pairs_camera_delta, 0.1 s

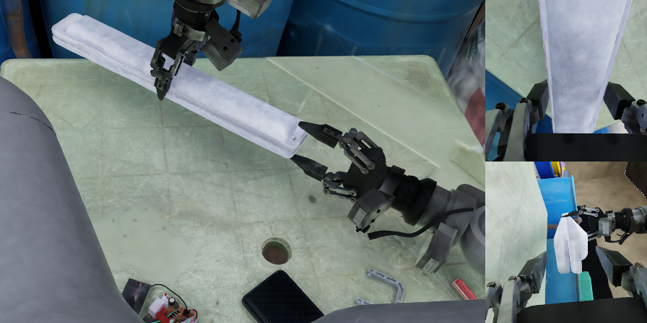R 82 -27 783, -87 -45 21, 13 -62 -77, 67. L -108 -120 840, -27 53 80, -48 65 -59, 59. Camera 700, 14 -61 -78

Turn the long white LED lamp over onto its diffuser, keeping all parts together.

R: position x=-13 y=-7 z=+3 rotation rx=+0.0 ry=-0.1 rz=+0.0 grip=-1 | L: position x=-2 y=-3 z=-1 rotation rx=+0.3 ry=-0.4 rz=+0.6 grip=-41
